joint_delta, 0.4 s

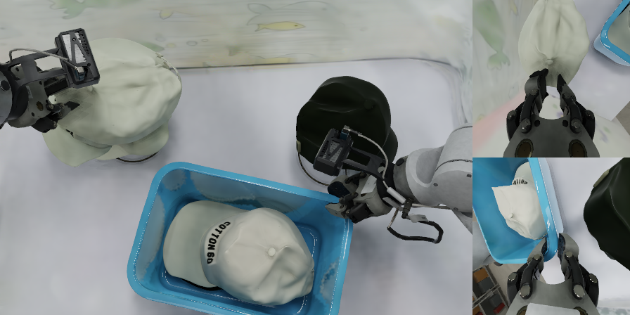R joints -44 -35 43 -102 -6 -20 71, 378 -154 174, 0 59 -81, 80 -48 -35, 21. L joints -30 -34 29 -91 17 -36 -35, 526 248 311, 37 -35 -86, -92 -29 -27, 16. Camera 201 15 1034, 29 -1 -96, -5 -100 0

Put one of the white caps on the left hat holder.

R500500500500500500500479 L607448486717557336707484
